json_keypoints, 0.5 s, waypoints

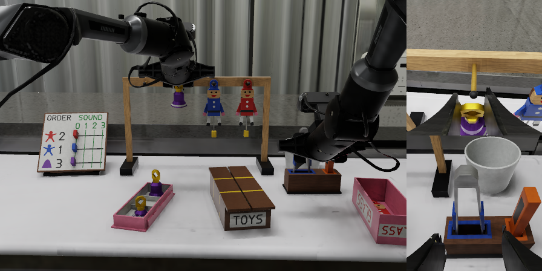R 462 -250 96, 85 5 -52, 6 -100 0, 50. L 575 26 226, 90 6 -43, 6 -100 0, 19. Camera -271 -71 323, 97 5 -25, 5 -100 0
{"right": {"points": [359.1, -255.7, 157.8, 459.6, -215.0, 95.6, 463.8, -284.5, 95.8]}, "left": {"points": [466.5, 19.1, 277.4, 576.0, 6.6, 226.0, 573.5, 45.5, 226.1]}}

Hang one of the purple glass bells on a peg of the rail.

{"right": {"points": [359.1, -255.7, 157.7, 459.4, -214.5, 95.4, 463.7, -284.7, 95.6]}, "left": {"points": [484.5, 18.0, 282.6, 593.4, 8.0, 230.4, 591.3, 41.5, 230.5]}}
